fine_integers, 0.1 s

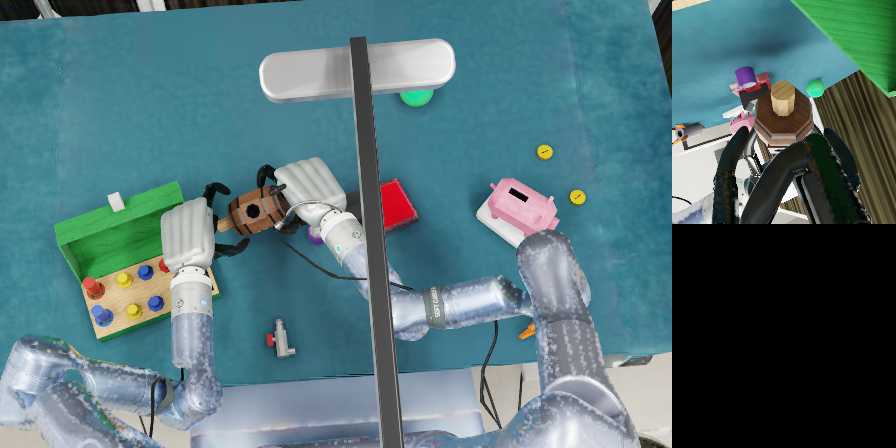R 435 86 117, 3 69 -72, 91 29 31, 62, tips -13 86 130, -24 136 147, -25 78 85, -39 80 71, -56 81 63. L 418 142 122, 40 -82 -42, 91 28 32, 72, tips 37 80 134, 53 143 142, 40 78 77, 54 79 64, 69 81 54. Camera -60 29 1331, 35 -3 -94, -9 -100 0
43549,8556,11657,-14141,-21870,-9059,6172,-1287,8587,12971,-2398,13648,14667,-2451,7798,8468,-3898,7993,7073,-5633,8071,6295,41805,14241,12202,13633,15080,-4830,7233,3737,7988,13353,5297,14320,14198,3997,7804,7695,5392,7892,6435,6914,8127,5372

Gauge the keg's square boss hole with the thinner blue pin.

43584,8547,11729,-14135,-21936,-9046,1619,-1288,8582,12977,-2398,13644,14667,-2449,7800,8463,-3898,7993,7073,-5633,8071,6295,40965,15806,12521,13940,15338,-5032,8046,3711,8066,13298,5299,14307,14199,3989,7808,7685,5392,7892,6435,6913,8127,5369
